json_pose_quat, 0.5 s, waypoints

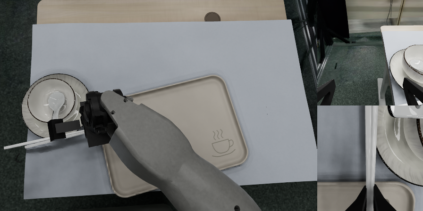R 477 -2 55, -5 27 -96, 98 19 0, 8. L 444 254 147, 93 -1 -36, -1 -100 -1, 89. Camera 392 -118 701, 21 -7 -98, -6 -100 6
{"right": {"position": [0.477, -0.002, 0.055], "rotation": [0.108, -0.629, -0.765, -0.089], "gripper": 0.008}, "left": {"position": [0.444, 0.254, 0.147], "rotation": [0.001, -0.824, 0.006, -0.566], "gripper": 0.089}}

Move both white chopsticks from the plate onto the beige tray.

{"right": {"position": [0.476, -0.013, 0.060], "rotation": [0.111, -0.582, -0.801, -0.084], "gripper": 0.000}}
